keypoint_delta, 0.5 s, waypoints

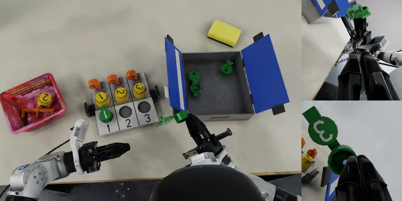R 92 527 193, -54 -33 77, 71 -67 21, 4. L -63 548 131, 96 0 27, 13 -88 -45, 0. Camera 682, 0 91 41, 100 0 0

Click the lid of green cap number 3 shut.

R486511502479481470469483466 L511510499499464473507466471
